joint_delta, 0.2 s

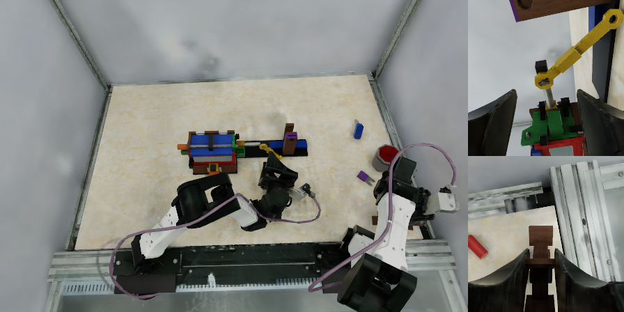R joints -30 45 30 -52 48 60, 84 -479 105, -15 -78 -61, -98 19 -1, 28. L joints -73 132 61 62 -59 93, 296 -87 94, 97 -23 -7, -3 18 -98, 66. Camera -194 7 963, 51 2 -86, -2 -100 -4

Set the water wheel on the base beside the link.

R500500500500500500472 L500500500500500500501
